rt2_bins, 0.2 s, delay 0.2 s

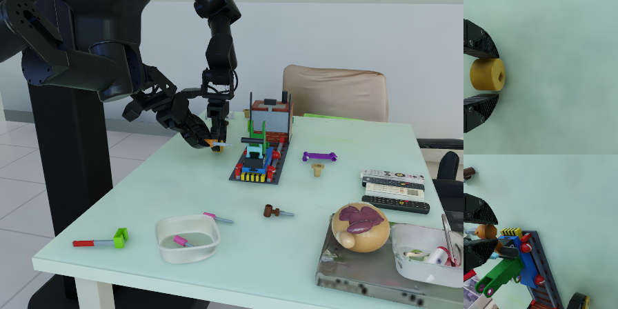R 265 -70 153, 47 46 -75, -5 86 50, 20. L 204 235 24, 0 1 -100, 0 100 1, 49. Camera 648 -1114 556, -26 89 -37, 96 28 0

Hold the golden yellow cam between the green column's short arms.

0 128 128 128 128 128 128 255 128 128 128 128 128 128 238
